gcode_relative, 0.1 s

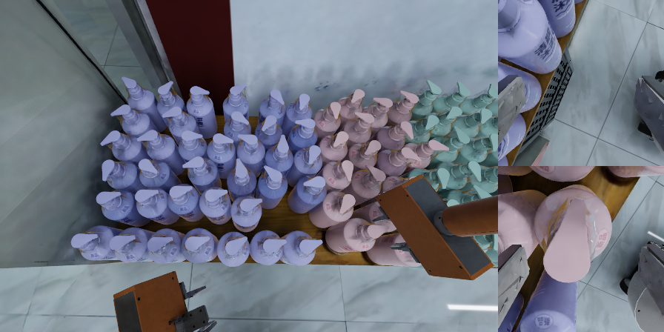R 482 -283 244, 0 1 -100, -91 -42 -1, 53. L 359 101 250, 16 -44 -88, -94 -34 0, 53. Camera 445 24 750, 36 -3 -93, -4 -100 2

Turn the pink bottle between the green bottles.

T1 G91 G1 X-7.6 Y-22.9 Z1.0 A-0.1 B0.0 C4.3 S52.4
T2 G91 G1 X0.0 Y0.0 Z0.0 A0.0 B0.0 C0.0 S52.2
